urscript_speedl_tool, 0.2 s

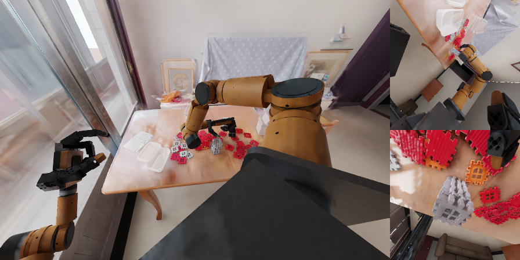R 209 640 646, 19 91 -36, -96 24 10, 69, tips -94 -71 152, -118 -143 154, -93 -160 151, -38 -91 41, -19 -109 34. L -334 357 302, 97 -2 26, -26 -10 96, 69, tips -93 70 152, -117 143 154, -92 160 151, -37 91 42, -18 109 35. Base. Head -38 42. Camera 686, 0 66 75, 100 0 0

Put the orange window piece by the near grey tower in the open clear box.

speedl(in_tool([-0.011, 0.004, 0.036, 0.00, 0.00, 0.00]), a=5) # right
rq_move(139) # right
set_thumb([0.000, 0.000, 0.000]) # right
set_index([0.000, 0.000, 0.000]) # right
set_middle([0.000, 0.000, 0.000]) # right
set_ring([0.000, 0.000, 0.000]) # right
set_little([0.000, 0.000, 0.000]) # right
speedl(in_tool([0.000, 0.000, 0.000, 0.00, 0.00, 0.00]), a=5) # left
rq_move(140) # left
set_thumb([0.000, 0.000, 0.000]) # left
set_index([0.000, 0.000, 0.000]) # left
set_middle([0.000, 0.000, 0.000]) # left
set_ring([0.000, 0.000, 0.000]) # left
set_little([0.000, 0.000, 0.000]) # left
set_base([0.000, 0.000, 0.00])
set_head([0.00, 0.00])
